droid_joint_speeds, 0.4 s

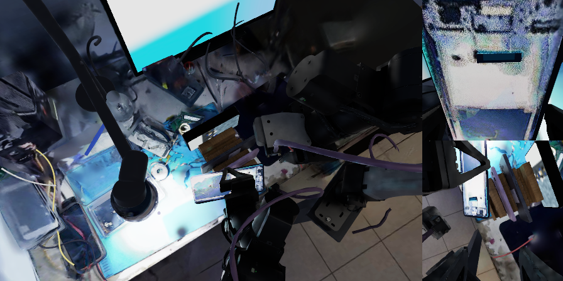R joints 23 65 79 -82 -7 -26, 194 -202 270, 29 26 -92, 76 -64 6, 41. L joints -71 102 69 -14 -30 67, 229 -102 150, 67 -39 -63, -50 40 -77, 79. Camera 184 12 762, 23 -26 -94, -75 -66 0

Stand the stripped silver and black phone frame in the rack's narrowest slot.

[0.00, 0.00, 0.00, 0.00, 0.00, 0.00, 0.55, -0.16, 0.11, -0.38, 1.27, -0.28, 0.47, 0.57]
